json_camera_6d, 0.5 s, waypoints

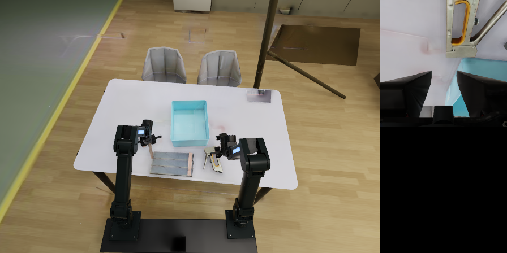R 190 144 1200, -8 6 99, -98 15 -9, 33. L -265 109 1324, -7 33 94, -96 22 -15, 18. Camera 1216, 0 -54 -84
{"right": {"position": [0.190, 0.144, 1.200], "rotation": [0.153, 0.987, -0.050, -0.985, 0.148, -0.093], "gripper": 0.033}, "left": {"position": [-0.265, 0.109, 1.324], "rotation": [0.254, 0.919, -0.301, -0.965, 0.219, -0.146], "gripper": 0.018}}

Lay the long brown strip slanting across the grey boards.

{"right": {"position": [0.190, 0.144, 1.200], "rotation": [0.154, 0.987, -0.052, -0.985, 0.148, -0.093], "gripper": 0.033}, "left": {"position": [-0.150, 0.187, 1.270], "rotation": [0.611, 0.768, -0.191, -0.774, 0.529, -0.349], "gripper": 0.000}}
